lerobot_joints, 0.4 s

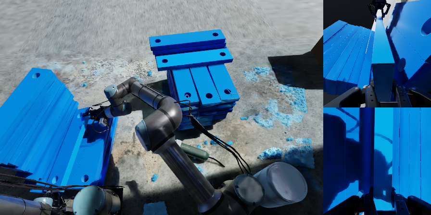R joints 127 -17 36 9 48 -109, 533 489 177, 12 93 -35, 5 35 94, 35. L joints 182 -50 145 -67 -203 99, 102 595 161, 90 38 -19, -5 -34 -94, 35. Camera -112 18 1168, 56 -1 -83, -6 -100 -3
{"right_j1.pos": 127.2, "right_j2.pos": -17.2, "right_j3.pos": 36.3, "right_j4.pos": 9.1, "right_j5.pos": 47.9, "right_j6.pos": -109.3, "right_grip.pos": 40, "left_j1.pos": 182.2, "left_j2.pos": -50.1, "left_j3.pos": 144.9, "left_j4.pos": -66.9, "left_j5.pos": -203.3, "left_j6.pos": 98.9, "left_grip.pos": 40}

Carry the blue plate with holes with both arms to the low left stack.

{"right_j1.pos": 127.3, "right_j2.pos": -16.7, "right_j3.pos": 35.5, "right_j4.pos": 9.4, "right_j5.pos": 47.6, "right_j6.pos": -109.5, "right_grip.pos": 1, "left_j1.pos": 182.7, "left_j2.pos": -49.8, "left_j3.pos": 144.7, "left_j4.pos": -66.4, "left_j5.pos": -202.9, "left_j6.pos": 99.3, "left_grip.pos": 0}
